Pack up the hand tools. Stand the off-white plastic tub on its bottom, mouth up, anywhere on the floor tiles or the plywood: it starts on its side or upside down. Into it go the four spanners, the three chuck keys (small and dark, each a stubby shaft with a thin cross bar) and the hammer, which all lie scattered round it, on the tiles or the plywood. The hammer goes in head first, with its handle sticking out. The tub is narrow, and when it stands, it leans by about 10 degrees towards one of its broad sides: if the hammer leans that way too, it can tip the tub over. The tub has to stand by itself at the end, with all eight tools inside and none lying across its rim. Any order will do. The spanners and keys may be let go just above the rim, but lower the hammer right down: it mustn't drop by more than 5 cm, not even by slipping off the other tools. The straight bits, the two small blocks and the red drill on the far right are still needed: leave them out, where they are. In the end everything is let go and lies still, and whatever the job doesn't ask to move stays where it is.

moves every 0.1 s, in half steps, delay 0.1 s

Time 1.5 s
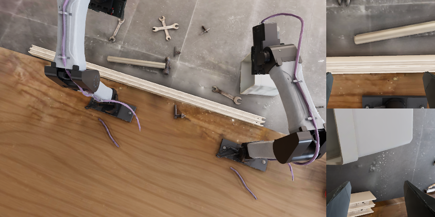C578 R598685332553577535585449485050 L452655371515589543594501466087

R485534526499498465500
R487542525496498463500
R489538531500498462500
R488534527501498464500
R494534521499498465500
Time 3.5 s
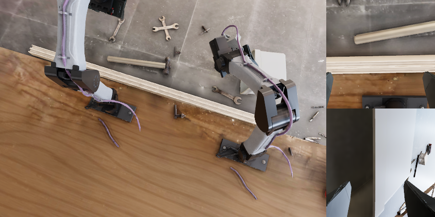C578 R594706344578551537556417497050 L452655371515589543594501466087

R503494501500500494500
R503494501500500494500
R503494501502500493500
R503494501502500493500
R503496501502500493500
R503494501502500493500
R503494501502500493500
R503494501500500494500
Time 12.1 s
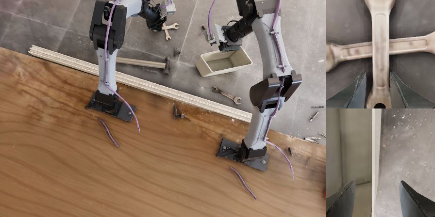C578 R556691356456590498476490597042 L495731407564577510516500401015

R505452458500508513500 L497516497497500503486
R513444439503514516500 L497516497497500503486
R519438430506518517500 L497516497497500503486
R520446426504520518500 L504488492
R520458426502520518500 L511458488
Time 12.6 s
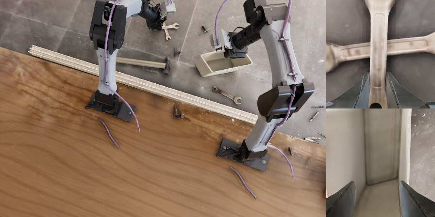C578 R561686343452588500484492598042 L495731406563577509515499401015

R511472450501516516500 L514456491
R509476457501514515500 L525432492
R507480458501514515500 L532408494506498500490
R511480450501514515500 L536386494510496499490
R513478449503516516500 L546372498515496495490
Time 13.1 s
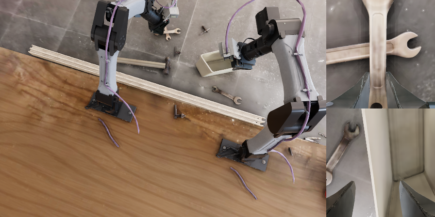C578 R565686332448586502493494600042 L500726398561579501511493401015

R513480451505516515500 L547370495515494495490
R511482452503514516500 L547380489513494496490
R512488454503514514500 L547388484511494496490
R513494456503514514500 L546390480511494496490
R513496456503514514500 L546390480511492496490
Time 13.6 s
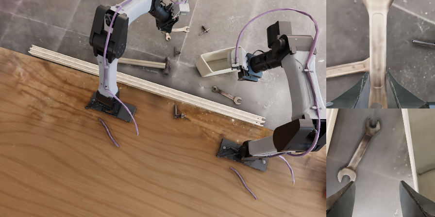C578 R569687323445584505502495600042 L509714391561579501509494401015

R513500458503514516500 L549390477513492494490
R512502460505514515500 L551390475513492494490
R513504462505512515500 L550392473511492494490
R510510465504510513500 L549394471511492494490
R511516471506510513500 L551396470511490494490
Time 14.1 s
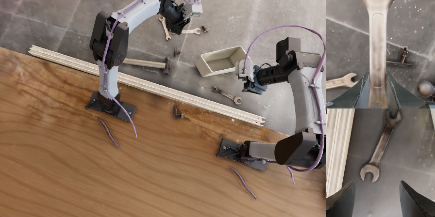C578 R574691314442581509512498599042 L520702382561579500507495400015

R510518473506510513500 L551400468511490494490
R508522479507510515500 L553400468511490494490
R504526486507510515500 L552402466511490494490
R503528491506510513500 L552404466510490492490
R501532496506510513500 L553410463510490492490
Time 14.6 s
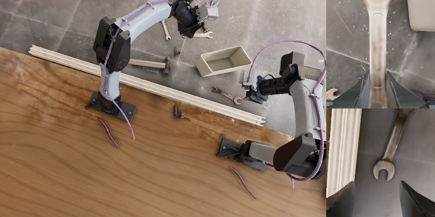C578 R578700309440579513520499598042 L531693372560580499504496400015

R499532498506512513500 L554414459508490493490
R499532498504512513500 L554420459508490493490
R496532506503512514500 L558432460508488493490
R494536513503514514500 L558448460506488494490
R490538514499514517500 L556460460505488496490
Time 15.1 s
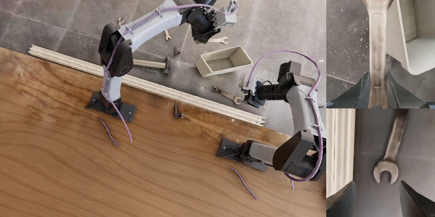C578 R580710310439577520527497596042 L545684358562578500502498400015

R488536508495514516500 L554480465503488497490
R487528506497512516500 L548494474504488499490
R489518506496512514500 L542498482504488499490
R489514504496510514500 L537494490503488497490
R491510505497510511500 L532488496504488494490
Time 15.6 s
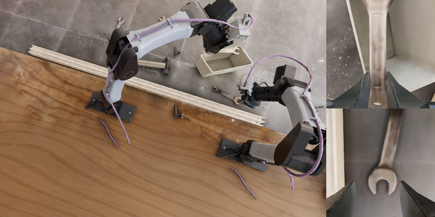C578 R579717311438575522532499595042 L553687349561579499502498400015

R491504503499508511500 L523480505504488494490
R491504503499506511500 L515486508505488496490
R491504505499506511500 L514492510505490496490
R491506505499506511500 L514496510505490496490
R491506505499506511500 L509504508504492499490
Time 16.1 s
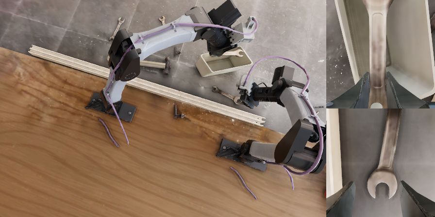C578 R579719312437575523534500594042 L557686348563577501503499400015

R491506503499506511500 L506512504500492500490
R491506503499506511500 L503518503501492502490
R491502503499506511500 L503516503501490502490
R491498503499504511500 L501510504501492502490
R492496503499504511500 L500504506501492502490
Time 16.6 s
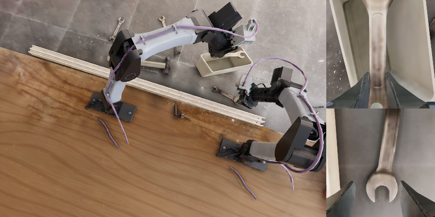C578 R579721312437574523536501593042 L557689347563577501502499400015

R492496503501504510500 L499500511501492502490
R493494504501504508500 L499500511501492502490
R492494503501504508500 L499498511503490501490
R493494504501502508500 L499496511503492501490
R493494504503502508500 L499494511502492499490
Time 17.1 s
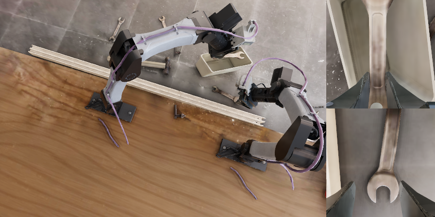C578 R579721312437574523536502593042 L557689348563578501503499400015

R493494504503502508500 L499494511502492499490
R493492504503502508500 L499496509502492499490
R493492504503502508500 L499496509502492499490
R493492504503502508500 L499496509502492499490
R493492504503502508500 L499492509502492499490
R493492504503502508500 L499492509502492499490
R493494504503502508500 L499492509502492499490
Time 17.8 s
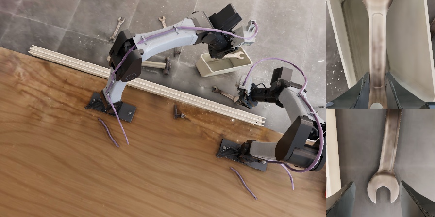C578 R579721312436573524536502593042 L557690348563578501503499400015

R495496504 L499492509502492499490
R497498503 L499492509502492499490
R498498501 L499492509502492499490
L499492509502492499490
L500492506502494499490
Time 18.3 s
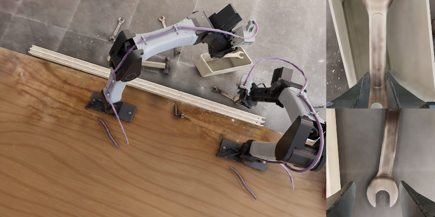C578 R578720312435572524536502593042 L557690348562578502505499400015

L499492504
L501492504
L501492504
L501490504
R490518514 L501492502501500497528
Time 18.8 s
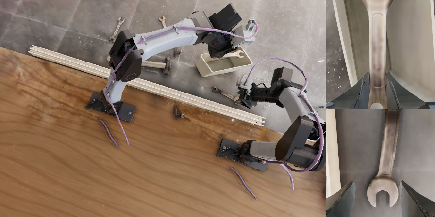C578 R578720312434571525537502593042 L557690348562578503506499400015

R480534528500504500500 L501490504501500497528
R477546518494504502500 L501492502502500499523
R475548500488502502500 L501492502
R483542493490502501500 L495472510500492500500
R487536494494500500500 L487454517500486500500
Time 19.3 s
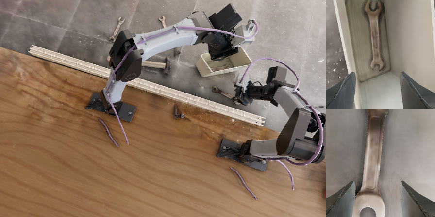C578 R576728318435571528540500592042 L556690348561579503507498400042

R491532492494498500500 L473446540499472498500
R492530494496496499500 L460450564501462496500
R492524494 L459458560501466497500
R492520490495496497460 L447456568501460497500
R494520487492496496460 L439456569501458497500
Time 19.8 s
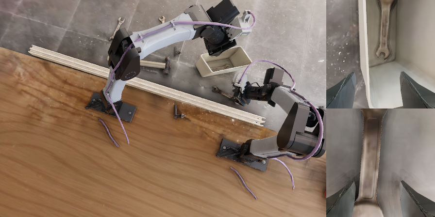C578 R576730318434569529541500591021 L551688355557581510522497403042

R497522486494496494479 L448458559503464495500
R497522486491496492485 L439466563503462497500
R497522484491496492485 L432478562500458500500
R497522484491496492485 L442482555500464500500
R497522484491496492490 L438484561500460500500
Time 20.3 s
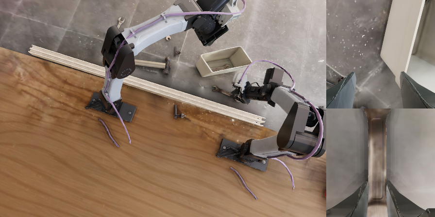C578 R576730319434569530541500591017 L542686366553582523544496410042

R497522484491496492490 L432486562500458500500
R497522486491496492490 L440484554502464499500
R499492479491498492490 L437484559502462499500
R502462474491498492490 L435486559502460499500
R504454480496498493490 L442486553502464499500
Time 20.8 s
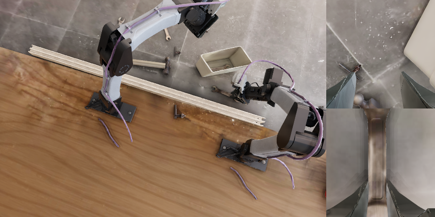C578 R574730314433570524540507591017 L533688376545584531563495422042

R511428503510498491490 L442488553504464499500
R512408511515498493490 L447488549504466499500
R512394511516498492490 L442492553502464499500
R511416520519496494490 L451488544504470499500
R511416520519498494490 L453494543502470499500
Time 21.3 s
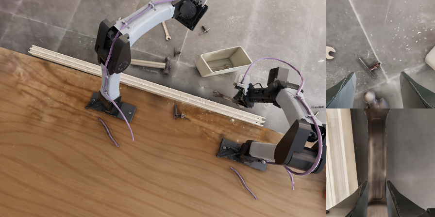C578 R574716310434572522539509591017 L524690385537584540578496437042

R509410514515498495490 L451502544503470501500
R511394513515498495490 L445508550501466502500
R511412522519498494490 L452508541501472502500
R508414529517496494490 L452516541499470504500
R503408528513494496490 L453526543499468504500
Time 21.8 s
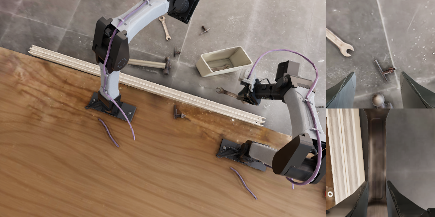C578 R574703310434572522539508592017 L518690391531584545586495449042

R499396536515492495490 L447536549497464505500
R500422532515492495490 L452536541496470506500
R493434542511488496490 L454542538496470508500
R486438553508484497490 L456544538496468508500
R481430570509482497490 L451550544496464508500
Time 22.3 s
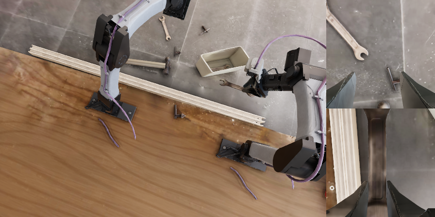C578 R574689316433572521536506593017 L512695398522585548593496464042

R486444553509486497490 L455544536496470506500
R486458559509486497490 L456546533497470505500
R483468569508484497490 L459550530497468505500
R478472585508482497490 L456560533496464508500
R483478563508486497490 L460554526496470508500
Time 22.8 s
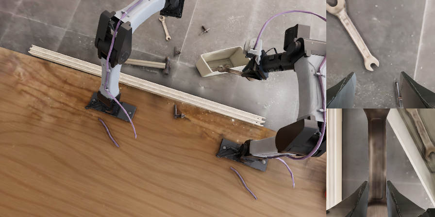C578 R571683330432572515527506596017 L507703403513586550598496481042

R484490560510486499490 L465556520496470508500
R485496558510486499490 L470552516497470505500
R484504560510484499490 L472554516497470505500
R485504551508486499490 L470552512496472508500
R487498542508486499490 L472544511498476507500
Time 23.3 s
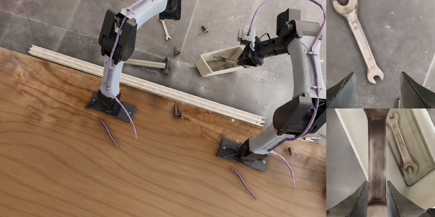C578 R569686342431572510521506598017 L505712405504587549600498497042

R489488529508490499490 L474530511500482506500
R490492520510490499490 L476526510499484504500
R492496515508492499490 L478528509497486505500
R492500515508492499490 L479530507498486507500
R493504517508492499490 L479530507498486507500
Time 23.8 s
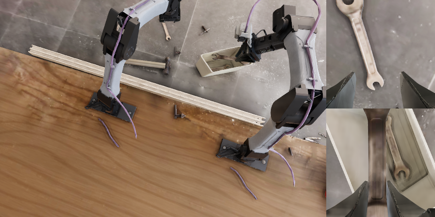C578 R568688344431572508518506598017 L504716406500587549600498503042

R490502516508490499490 L479526507500486506500
R491504518508490499490 L481526506500486506500
R491502518508492499490 L480526504498488507500
R492496515511492501490 L482522504498490507500
R492488515511494501490 L482518504497494505500
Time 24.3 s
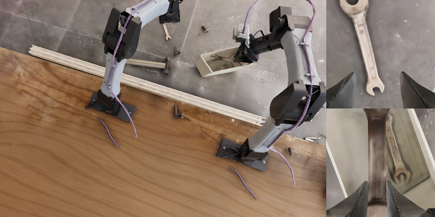C578 R568691345431572506516507598017 L504718406497587548600498508042

R493488511511494501490 L484512503499494504500
R493488511508494499490 L484512503499496504500
R493488511508494499490 L484512503499496504500
R493488511508496499490 L484512503500496506500
R493486511509496501490 L484510503500496506500
